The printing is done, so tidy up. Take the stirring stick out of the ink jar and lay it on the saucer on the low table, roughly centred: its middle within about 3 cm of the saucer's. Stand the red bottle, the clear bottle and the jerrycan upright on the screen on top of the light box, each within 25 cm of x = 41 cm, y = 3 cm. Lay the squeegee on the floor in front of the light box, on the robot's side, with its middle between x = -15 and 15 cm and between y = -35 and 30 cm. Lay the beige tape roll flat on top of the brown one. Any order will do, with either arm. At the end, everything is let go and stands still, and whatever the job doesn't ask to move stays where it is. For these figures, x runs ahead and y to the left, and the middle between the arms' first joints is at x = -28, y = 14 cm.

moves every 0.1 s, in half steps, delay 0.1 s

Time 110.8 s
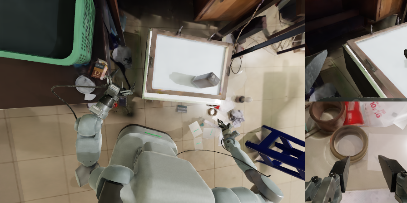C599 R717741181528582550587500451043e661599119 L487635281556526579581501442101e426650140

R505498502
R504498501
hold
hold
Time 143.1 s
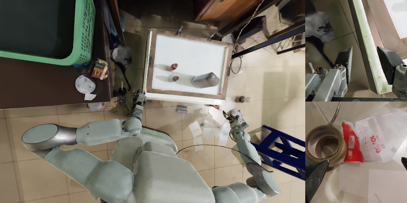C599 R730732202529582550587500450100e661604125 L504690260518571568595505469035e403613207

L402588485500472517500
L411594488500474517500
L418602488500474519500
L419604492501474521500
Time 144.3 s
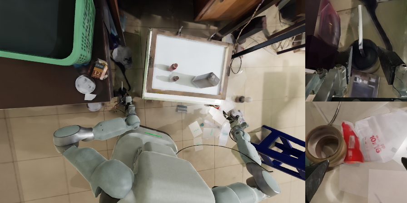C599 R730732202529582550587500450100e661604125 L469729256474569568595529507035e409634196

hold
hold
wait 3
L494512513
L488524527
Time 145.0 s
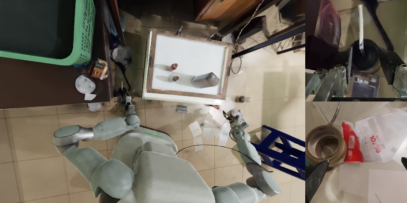C599 R730732202529582550587500450100e661604125 L469729256474569568595529507035e410635196

L480538545
L477548555
L473550556e512520492
L475548551e513522489
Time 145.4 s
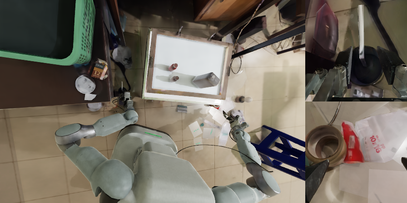C599 R730732202529582550587500450100e661604125 L466737265474569568596529507035e411636197

L478536535
L483526523
L494512513500500500465
L497504503500500500465
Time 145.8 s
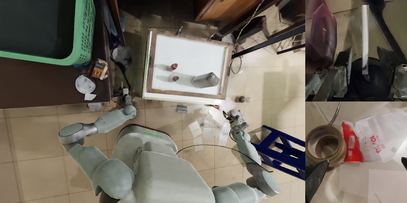C599 R730732202529582550587500450100e661604125 L462744272473569568595530507023e413639196

L502502499499500498478
L502502499499500498489
L500500500500500500489
L500500500500500500489
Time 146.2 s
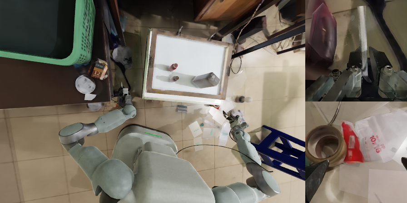C599 R730732202529582550587500450100e661604125 L462744272474569568595529507012e413638197

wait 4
L503476501
L505452502
L513416506502504499490
L519394506502506499490
L529378509503518501490e461440497
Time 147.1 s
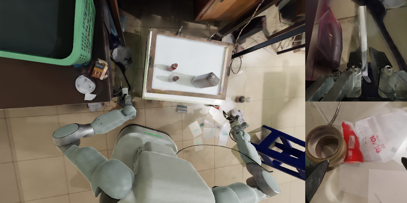C599 R730732202529582550587500450100e661604125 L462733272473569568595530506012e409633197

L539372508503530503490e456426496
L537372502503534503490
L539372503501534504490
L537372504501534504490
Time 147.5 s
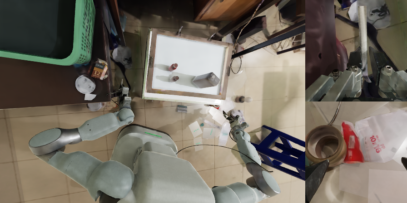C599 R730732202529582550587500450100e661604125 L467708274485567573593534488012e401616198

L540370505503534503490
L537370504504534505490
L539370503504534505490
L535370505504534505490
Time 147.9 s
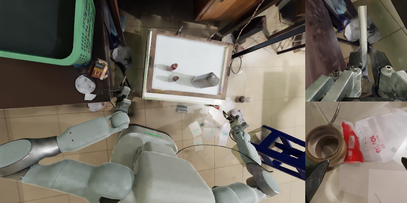C599 R730732202529582550587500450100e661604125 L474683275500566575586538466012e396590199

L533370503504536505490
L515376501503540514490e539286453
L497382499501544521490e566276427
L472412493497544528490
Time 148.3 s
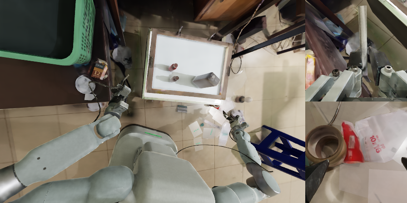C599 R730732202529582550587500450100e661604125 L478655275519567571567544440012e402550188

L451434494498540532490
L430460494497536535490
L420474494498534537490
L410490491497532539490
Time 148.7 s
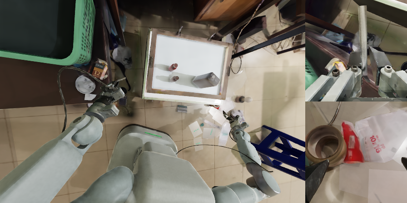C599 R730732202529582550587500450100e661604125 L469646273523573564538554425012e415525174

L407500488497530539490
L404508486495530540490
L404512485495530540490
L402514485495530540490
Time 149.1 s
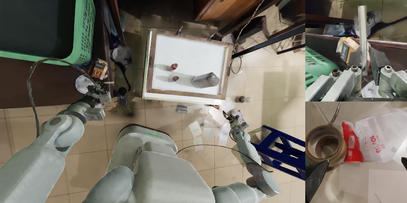C599 R730732202529582550587500450100e661604125 L449646270514581557497558418012e426515171

L403516483495530540490
L411534488495524534490
L421552491496520527490
L449554494497512516490e471524540
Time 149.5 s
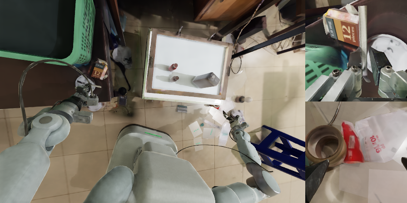C599 R730732202529582550587500450100e661604125 L433651267505585553469552420012e430513175

L472546499498502505490e468526530
L492524501
L494508500
hold
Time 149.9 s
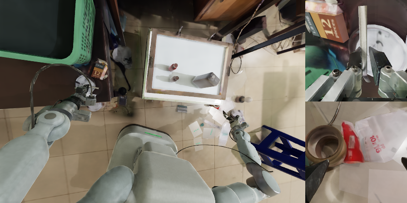C599 R730732202529582550587500450100e661604125 L428658267503586551464549421012e425517180

hold
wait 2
L498518501
L498534501
L501536497
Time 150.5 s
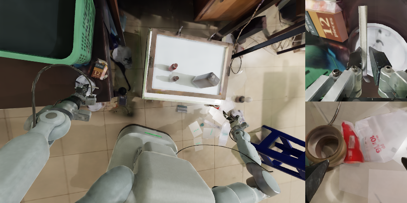C599 R730732202529582550587500450100e661604125 L428662267503586552464549421012e424518182

L500528500
L500514500500500500516
L500504500500500500516
L501502497500500500513
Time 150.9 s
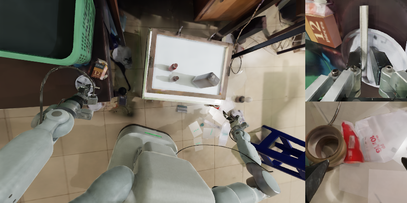C599 R730732202529582550587500450100e661604125 L428664268503585553464550422021e421521185

L499508492498498501505
L497508491
L501508489
L502508489
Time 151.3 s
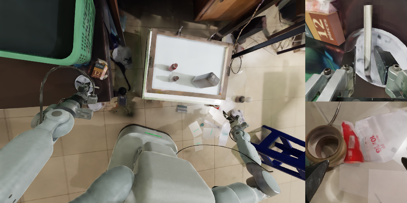C599 R730732202529582550587500450100e661604125 L427664269503584554464551422024e423519184

L502494480
L502478474
L504452469497500499535
L503434467500500500535
L506432468500500500524
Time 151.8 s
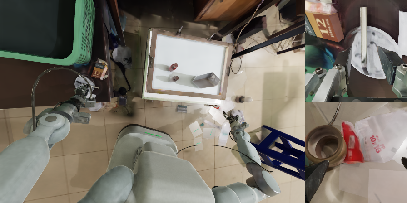C599 R730732202529582550587500450100e661604125 L427657264503585552464549421045e427515178

L510436469499500498507
L510452480
L508468487
L509486490
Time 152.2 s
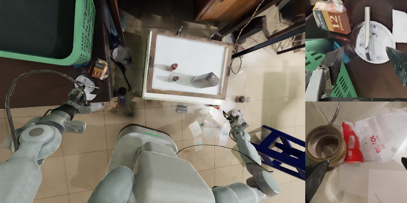C599 R730732202529582550587500450100e661604125 L428646259503585552464549421060e437509167

L505496496
L505500496
L505500496
L505500496
L503500497
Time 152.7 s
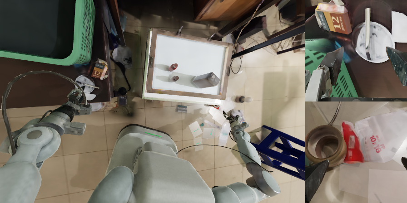C599 R730732202529582550587500450100e661604125 L428644258503585552464549421060e438508165

hold
hold
hold
hold
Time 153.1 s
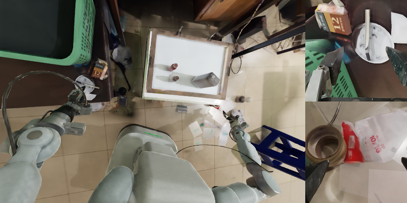C599 R730732202529582550587500450100e661604125 L429644258503585552464549421060e439508165

hold
hold
hold
hold
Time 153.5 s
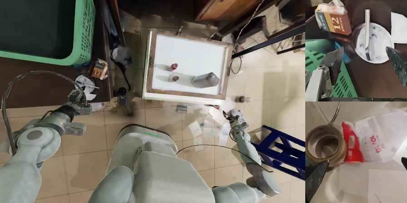C599 R730732202529582550587500450100e661604125 L429644258503585552464549421060e439508165

hold
hold
hold
hold
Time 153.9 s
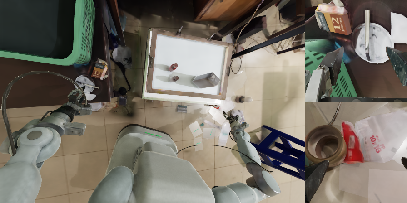C599 R730732202529582550587500450100e661604125 L429644258503585552464549421060e439508165

done
